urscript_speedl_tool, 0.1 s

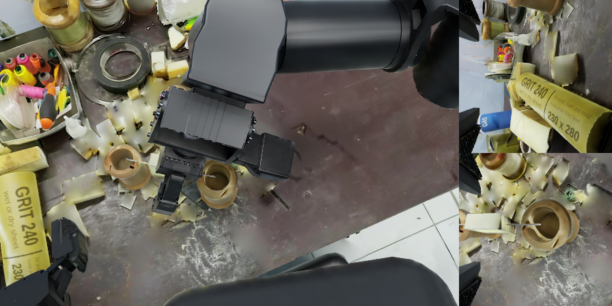R -96 657 174, -28 96 4, -19 -1 -98, 82. L -289 617 68, -39 57 72, -88 -1 -48, 82. Camera 784, 0 96 29, 100 0 0

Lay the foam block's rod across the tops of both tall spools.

speedl(in_tool([-0.010, -0.001, -0.221, 0.00, 0.00, 0.00]), a=5) # right
rq_move(0) # right
speedl(in_tool([0.000, 0.000, 0.000, 0.00, 0.00, 0.00]), a=5) # left
rq_move(1) # left
